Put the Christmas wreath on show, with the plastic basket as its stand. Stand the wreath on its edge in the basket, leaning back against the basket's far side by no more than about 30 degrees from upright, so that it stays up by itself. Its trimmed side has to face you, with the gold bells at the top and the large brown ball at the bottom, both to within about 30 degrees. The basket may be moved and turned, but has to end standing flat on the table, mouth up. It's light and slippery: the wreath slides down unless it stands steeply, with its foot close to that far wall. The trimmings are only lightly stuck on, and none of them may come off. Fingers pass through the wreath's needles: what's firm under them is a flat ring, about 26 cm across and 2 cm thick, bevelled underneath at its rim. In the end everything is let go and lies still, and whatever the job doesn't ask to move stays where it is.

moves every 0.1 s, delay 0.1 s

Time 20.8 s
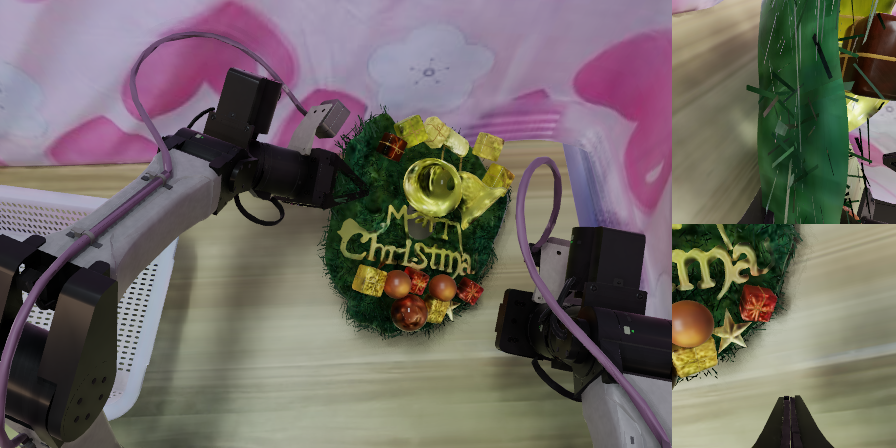C569 R558679286489594532597518482000 L510675326585552507550423461012

R493487498503503497500 L502424512523507482490
R496488499503503497500 L503425512522507482490
R505491499502505497500 L504428509520506482490
R493490498502504497500 L502423511523508481490
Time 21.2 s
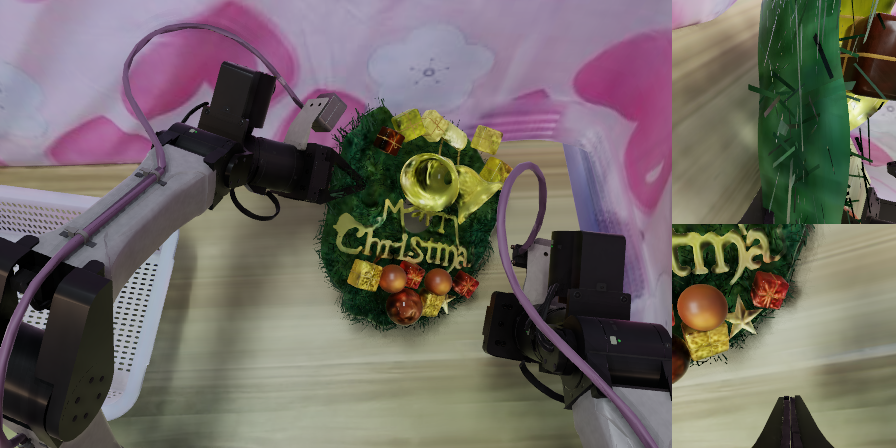C569 R554677286488593533597519483000 L509674328585551508550424457012

R493490498502504497500 L502424510522507481490
R496490498502503497500 L503425510522507482490
R506491499502506497500 L504428508520506482490
R509492500502505496500 L506429506519506482490
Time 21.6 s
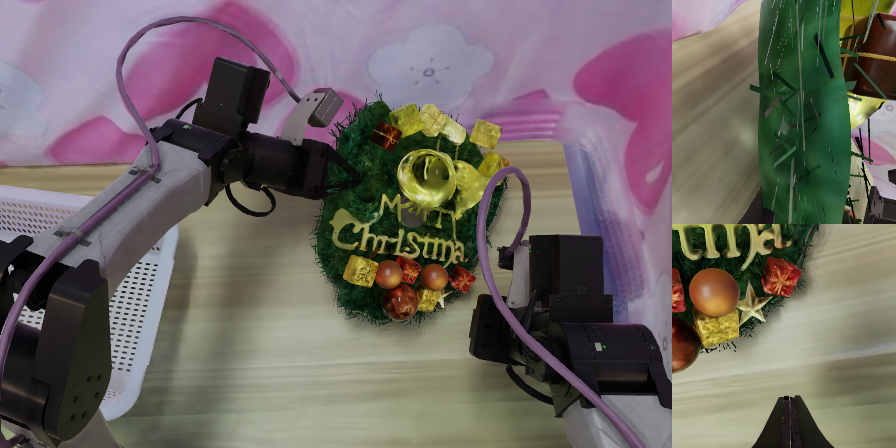C569 R550677285486593533597520484000 L508672329586550509548425454012

R494489499503504497500 L502422511523508482490
R494489499503504497500 L502423511523507482490
R495489500503503497500 L502427509522507483490
R502491501502504498500 L503439503518507485490
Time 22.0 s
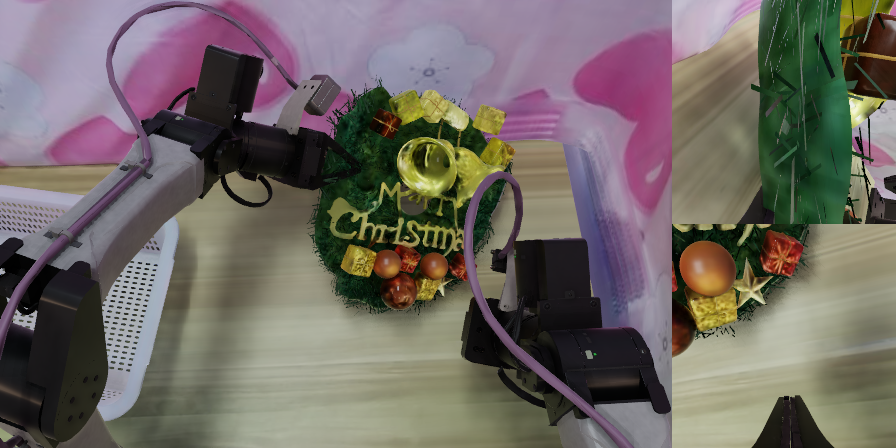C569 R547676284487593534597519484000 L507666332588546512545427448012

R489490501503504498500 L501441504520508486490
R475489501504503499500 L497438508524508486490
R463488501505502500500 L494433511527509485490
R476488503505505500500 L495436509525508486490
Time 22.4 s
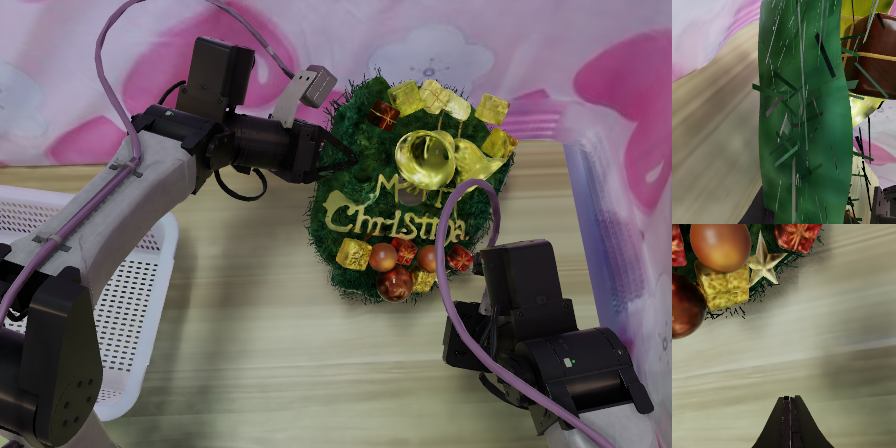C569 R539675282486593533597519487000 L506663333589544513543431442012

R477489506505507500500 L495435507526509487490
R474490509505508501500 L496435505527510487490
R464490510506506501500 L494433505528511487490
R473490511507506501500 L495437503525509487490
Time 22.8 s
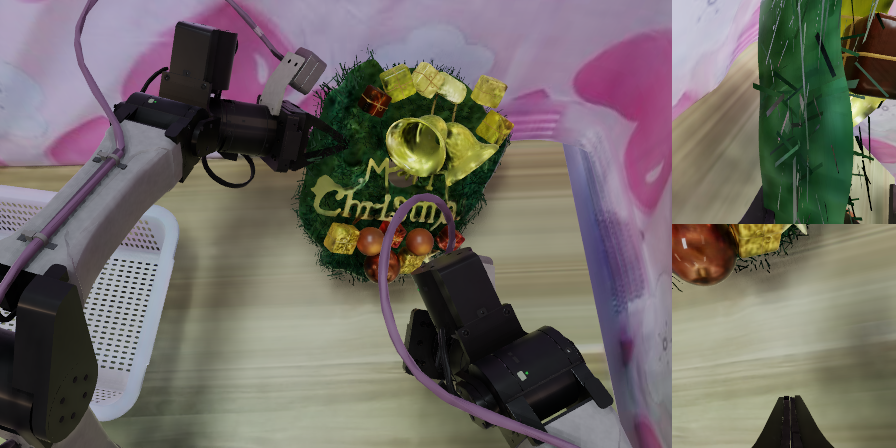C569 R530675281485593532597520487000 L504659336590542514540437433011

R473489514507507502500 L494437502526509488490
R470489516507507502500 L494438500526509489490
R461490517507506502500 L493435501528510489490
R469490515507505502500 L495436501526509489490
